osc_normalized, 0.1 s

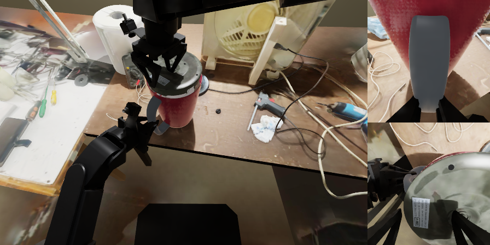R 525 80 242, -13 6 -99, 81 -56 -14, 68. L 474 118 105, 75 -52 -40, -57 -82 -1, 18. Base. Camera 217 24 534, 51 0 -86, 0 -100 0

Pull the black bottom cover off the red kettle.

[-0.004, -0.001, 0.010, 0.002, -0.002, 0.004, 0.45, 0.000, 0.000, 0.000, 0.000, 0.000, 0.000, 1.00, 0.000, 0.000, 0.000]
